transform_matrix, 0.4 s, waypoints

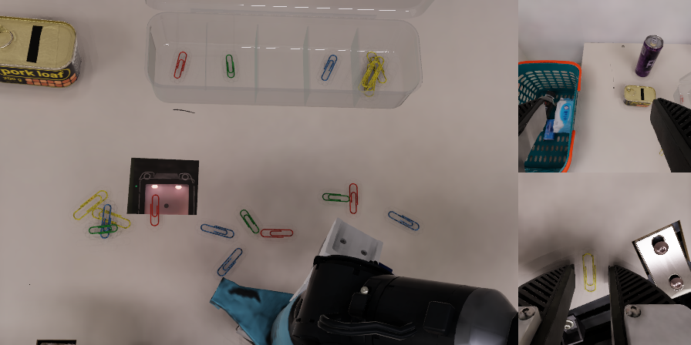R 74 -86 13, 2 6 -100, -47 -88 -6, 28. L 213 290 338, 80 0 -60, 1 -100 2, 94. Camera 7 -11 699, 34 -7 -94, -1 -100 7
right matrix: 0.881 -0.472 0.022 0.074 -0.472 -0.880 0.059 -0.086 -0.008 -0.063 -0.998 0.013; gripper: 0.028
left matrix: 0.600 0.013 0.800 0.213 0.026 -1.000 -0.004 0.290 0.799 0.023 -0.600 0.338; gripper: 0.094

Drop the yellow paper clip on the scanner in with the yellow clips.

right matrix: 0.881 -0.472 0.031 0.076 -0.473 -0.879 0.068 -0.084 -0.005 -0.075 -0.997 0.004; gripper: 0.021
left matrix: 0.599 0.012 0.800 0.213 0.027 -1.000 -0.005 0.290 0.800 0.025 -0.600 0.338
